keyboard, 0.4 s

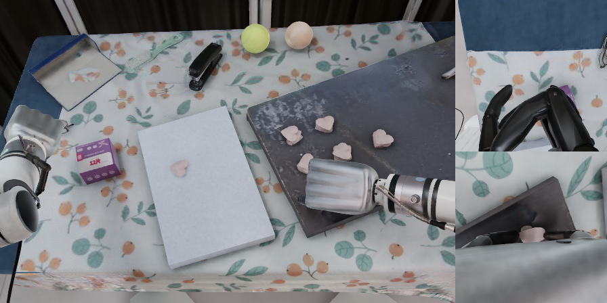R 124 699 305, -2 99 13, -99 -3 13, 31, tips -13 96 121, -24 123 139, -27 82 85, -45 82 84, -55 84 61. L -387 635 366, -12 99 -13, 6 13 99, 54, tips 32 86 125, 48 131 135, 39 81 78, 58 80 75, 65 81 52. Camera 740, -6 86 51, 100 7 0

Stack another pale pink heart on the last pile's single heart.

R> r2 s1 z21 thumb -1 -3 4 index 0 6 1 L> z2
